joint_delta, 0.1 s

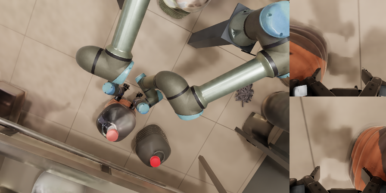R joints -122 17 54 -173 -95 65, -634 -43 130, -13 17 -98, -98 11 15, 87. L joints 273 15 64 -180 -68 -75, -617 41 150, -15 -38 -91, 98 -18 -9, 87. Camera -314 85 1531, -18 -14 -97, 43 -90 5

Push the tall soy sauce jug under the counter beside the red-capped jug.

R502490499502501502501 L498492498502500499501
